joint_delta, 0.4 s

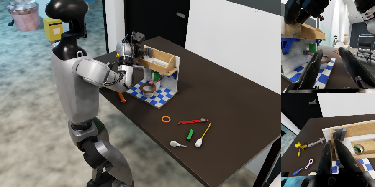R joints -54 11 18 -2 57 65 -63, 368 70 198, 83 26 -50, 29 -96 -1, 5. L joints -6 35 -45 18 -43 -51 -28, 253 30 116, 58 -75 32, -81 -58 9, 40. Camera -293 -829 783, 47 65 -60, 81 -58 0

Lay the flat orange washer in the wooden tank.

R503497501498502495502529 L500500500500500500500501
